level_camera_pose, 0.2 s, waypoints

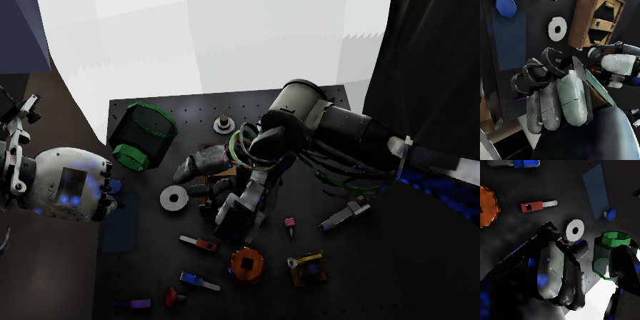R -81 578 292, -80 34 50, -34 -93 10, 28, tips 41 97 66, 43 44 72, 23 74 2, 36 73 -13, 47 71 -29. L -248 583 275, -15 99 -1, 99 15 6, 52, tips 34 -110 79, 31 -32 82, 25 -73 17, 41 -70 5, 56 -67 -8. Camera 690, 0 86 50, 100 0 0
R480645323420534550466407510028t500500500i500500500m500500500r500500500l500500500 L438646319485599499599515506052t500500500i500500500m500500500r500500500l500500500

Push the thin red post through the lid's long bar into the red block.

R481645321432545558473411537034i500501500 L438646319485599499599515505050t500498500i500501500
